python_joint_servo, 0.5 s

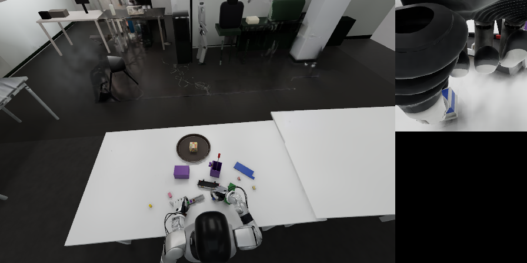R joints 2 -29 13 -17 -40 -7 49, 238 -60 23, -28 40 -87, -85 -53 3, 15, tips -5 -87 128, -7 -115 129, 4 -79 86, 19 -84 84, 33 -87 74. L joints 31 20 -26 -36 55 33 -9, 224 103 20, 30 -52 -80, 94 31 15, 18, tips -10 81 133, -13 112 133, -1 79 85, 14 83 83, 28 83 77. Camera -73 42 1062, 64 -2 -77, -6 -100 -2
right.servo_j([0.030, -0.503, 0.225, -0.298, -0.703, -0.114, 0.858])
right.gripper.move(0.015)
right.move_thumb(-0.005, -0.087, 0.128)
right.move_index(-0.007, -0.115, 0.129)
right.move_middle(0.004, -0.079, 0.086)
right.move_ring(0.019, -0.084, 0.084)
right.move_little(0.033, -0.087, 0.074)
left.servo_j([0.542, 0.340, -0.460, -0.636, 0.963, 0.570, -0.154])
left.gripper.move(0.018)
left.move_thumb(-0.010, 0.081, 0.133)
left.move_index(-0.013, 0.112, 0.133)
left.move_middle(-0.001, 0.079, 0.085)
left.move_ring(0.014, 0.083, 0.083)
left.move_little(0.028, 0.083, 0.077)

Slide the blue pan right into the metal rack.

right.servo_j([0.035, -0.497, 0.236, -0.296, -0.721, -0.107, 0.857])
right.gripper.move(0.036)
right.move_thumb(-0.007, -0.079, 0.131)
right.move_index(-0.008, -0.123, 0.131)
left.servo_j([0.547, 0.343, -0.468, -0.631, 0.961, 0.577, -0.174])
left.gripper.move(0.000)
left.move_thumb(-0.010, 0.080, 0.133)
left.move_index(-0.013, 0.111, 0.133)
